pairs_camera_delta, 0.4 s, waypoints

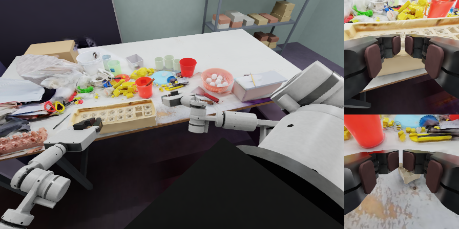R -31 -116 1090, -32 -16 93, 94 -21 28, 15. L -410 32 894, 4 -34 94, 100 1 -3, 22. Base. Head -42 48. Camera 785, -1 -67 -74

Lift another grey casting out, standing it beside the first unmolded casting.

R: position x=+0 y=+3 z=+3 rotation rx=+0.0 ry=+0.0 rz=+0.1 grip=+1 | L: position x=+0 y=+0 z=+0 rotation rx=-0.8 ry=-0.2 rz=+0.1 | base forward=+0 left=+0 turn_left=+0.1
